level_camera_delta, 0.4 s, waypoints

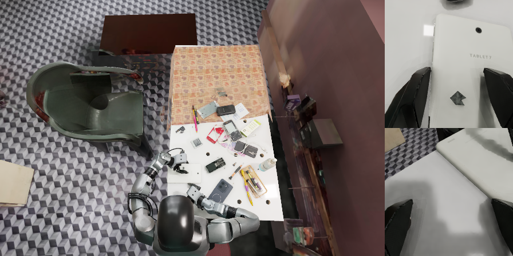R -30 1108 101, -74 48 47, 59 12 80, 75. L -20 1104 223, 75 63 -17, -2 -24 -97, 53. Camera 1122, 1 92 39, 100 -1 0

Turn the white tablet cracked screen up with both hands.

R506503507501504498501 L506492486506505498499
